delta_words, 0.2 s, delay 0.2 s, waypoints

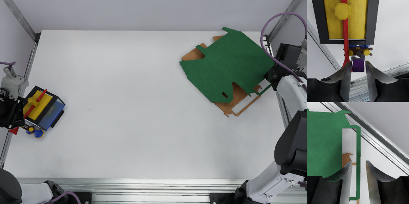R 481 738 436, 58 67 46, 63 -1 -78, 26. L -455 708 251, 18 92 34, 91 -2 -41, 20. Camera 860, 0 91 42, 100 0 0

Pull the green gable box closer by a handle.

R tipaway 0 open 1 L left 8 away 4 tipaway 0 close 20
